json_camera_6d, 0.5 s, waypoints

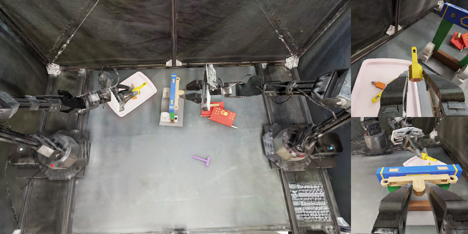R 28 -96 791, -96 2 27, 8 -92 37, 19. L -176 -111 860, 80 -31 52, 57 66 -48, 23. Camera 869, 1 -35 -94
{"right": {"position": [0.028, -0.096, 0.791], "rotation": [-0.254, -0.382, -0.889, 0.080, -0.924, 0.374], "gripper": 0.019}, "left": {"position": [-0.176, -0.111, 0.860], "rotation": [0.190, -0.683, -0.705, 0.575, 0.660, -0.484], "gripper": 0.023}}

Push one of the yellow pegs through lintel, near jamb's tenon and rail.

{"right": {"position": [0.028, -0.096, 0.791], "rotation": [-0.255, -0.381, -0.889, 0.080, -0.924, 0.374], "gripper": 0.000}, "left": {"position": [-0.115, -0.073, 0.778], "rotation": [0.401, -0.407, -0.821, 0.054, 0.905, -0.422], "gripper": 0.000}}
